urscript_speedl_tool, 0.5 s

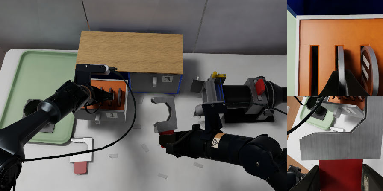R 63 660 214, -69 64 34, 72 60 34, 40. L -169 828 415, 2 89 46, 100 0 -5, 5. Camera 956, 0 90 45, 100 0 0

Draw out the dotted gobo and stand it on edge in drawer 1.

speedl(in_tool([0.000, 0.000, 0.000, 0.00, 0.00, 0.00]), a=5) # right
rq_move(255) # right
speedl(in_tool([-0.006, -0.001, 0.010, 0.00, 0.00, 0.00]), a=5) # left
rq_move(255) # left
